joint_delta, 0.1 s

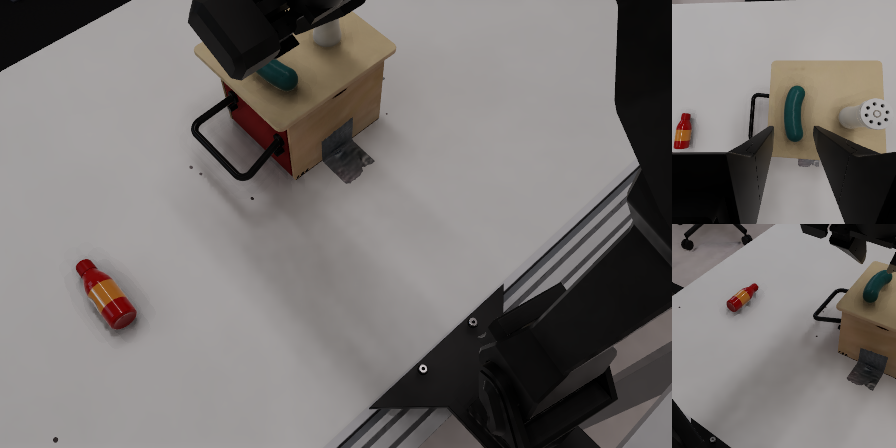R joints -13 89 72 -49 -11 -13, 362 -48 174, 44 10 -89, 6 -100 -8, 36. Camera 32 179 556, 36 -31 -88, -67 -75 -1

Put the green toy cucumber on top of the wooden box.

R499495552443500500501
